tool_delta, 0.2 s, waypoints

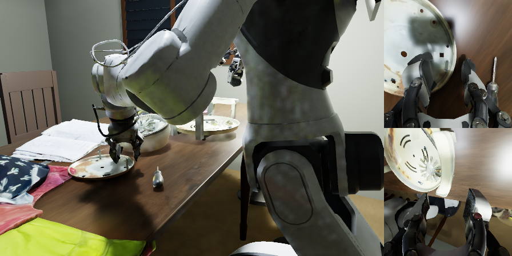R 187 140 1373, -35 91 -22, 51 38 78, 56. L -185 291 786, -2 94 35, 100 0 5, 41. Camera 332, 0 25 97, 100 0 0

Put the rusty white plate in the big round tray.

R500501500500501499498 L495500509500500499459
